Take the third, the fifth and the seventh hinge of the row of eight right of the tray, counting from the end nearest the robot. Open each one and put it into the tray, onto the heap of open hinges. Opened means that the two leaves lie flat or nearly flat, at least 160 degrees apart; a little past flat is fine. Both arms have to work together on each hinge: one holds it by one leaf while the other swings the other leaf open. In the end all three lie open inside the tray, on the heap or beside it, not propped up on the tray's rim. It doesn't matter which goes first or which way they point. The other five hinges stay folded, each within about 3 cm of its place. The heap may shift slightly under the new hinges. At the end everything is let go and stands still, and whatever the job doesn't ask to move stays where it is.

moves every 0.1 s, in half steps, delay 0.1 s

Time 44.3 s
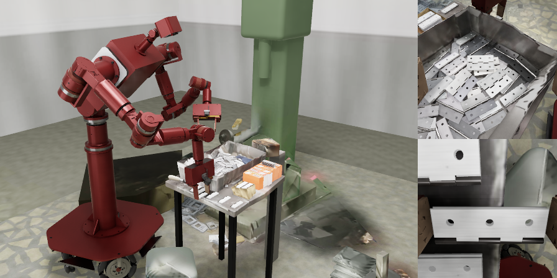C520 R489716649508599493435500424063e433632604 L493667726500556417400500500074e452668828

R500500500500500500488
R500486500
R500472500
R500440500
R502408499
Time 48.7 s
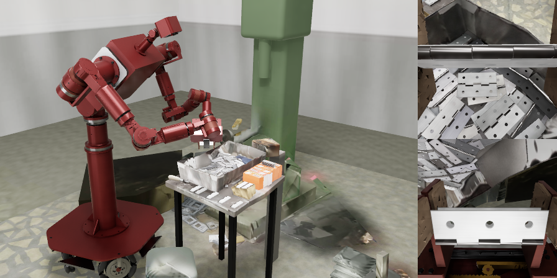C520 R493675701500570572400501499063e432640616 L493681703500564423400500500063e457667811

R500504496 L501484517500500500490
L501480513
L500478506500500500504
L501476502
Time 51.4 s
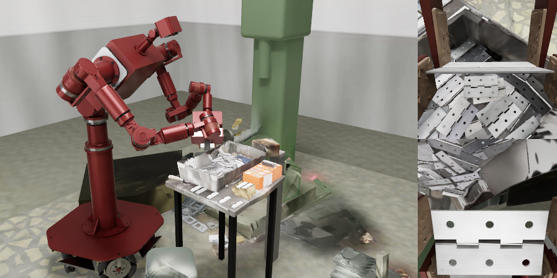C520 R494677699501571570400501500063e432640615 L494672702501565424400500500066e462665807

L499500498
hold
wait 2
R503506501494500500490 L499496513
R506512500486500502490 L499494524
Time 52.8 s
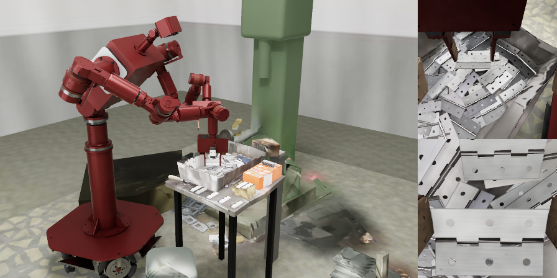C520 R500702699500599511400500500063e446622645 L493664724501564423400501499073e460666822

R501536502 Le491504489
R501526502 Le488504487
R499514503500500500514
R498502501500500500512
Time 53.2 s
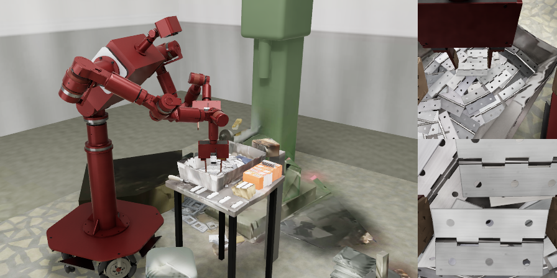C520 R501709699500600508400500500067e445621651 L493664725501564423400500499073e459666822

hold
hold
hold
hold
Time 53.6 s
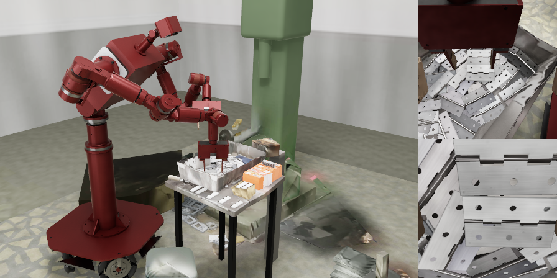C520 R501709699500600508400500499074e445621651 L493664725501564423400500499073e459666822

hold
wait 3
R500488500
R500476500
R502446499
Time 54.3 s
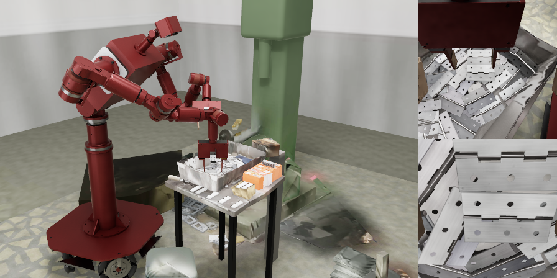C520 R501708699500600508400500499074e445621650 L493664725501564423400500499073e459666821

R502420499
R501414497
R501416497
R501440497
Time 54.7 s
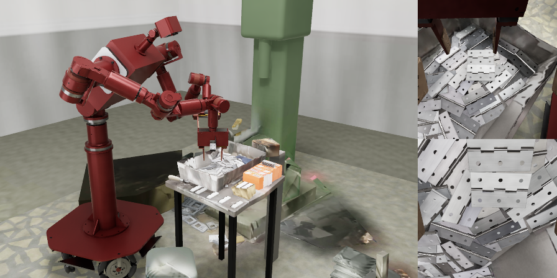C520 R500692699500600508400500499074e447618646 L493664725501564423400500499073e459666821

R502464499
R502484499
hold
hold
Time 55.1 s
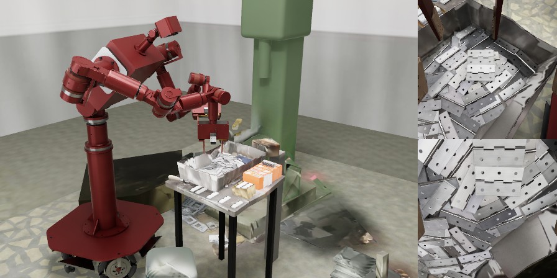C520 R501685699500600508400500499074e449615644 L493664725501564423400500499073e459666821

hold
hold
hold
hold
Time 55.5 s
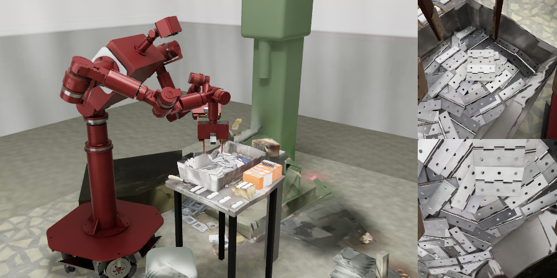C520 R501685699500600508400500499074e449615644 L493664725501564423400500499073e459666821

hold
hold
hold
hold
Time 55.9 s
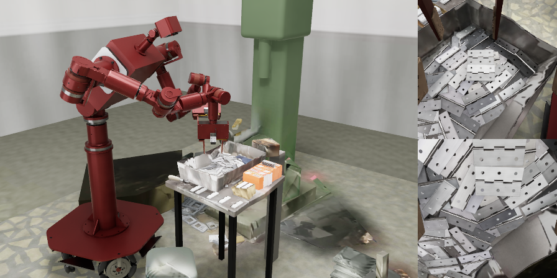C520 R501685699500600508400500499074e449615644 L493664725501564423400500499073e459666821

hold
hold
hold
hold
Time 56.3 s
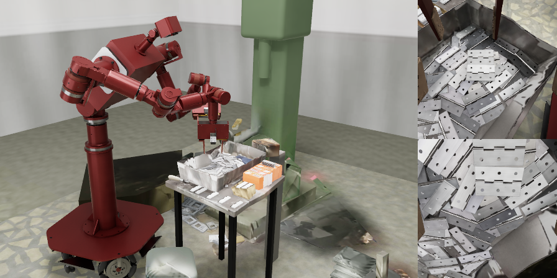C520 R501685699500600508400500499074e449615644 L493664725501564423400500499073e459666821

done
